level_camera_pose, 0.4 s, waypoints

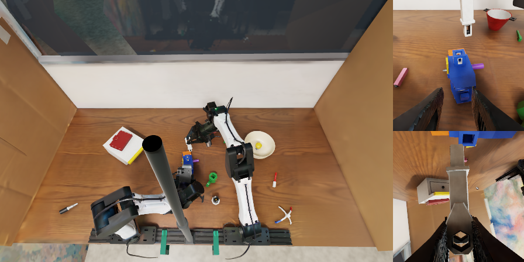R -51 836 500, -80 56 -21, 17 -13 -98, 26. L -63 914 359, 2 47 88, 100 0 -2, 31. Camera 1017, -1 83 55, 100 1 0
R487709375420556479517487402026 L484729340502547588600500498031

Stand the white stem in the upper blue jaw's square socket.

R486712374415547476513476404000 L484729340501547588600500499032
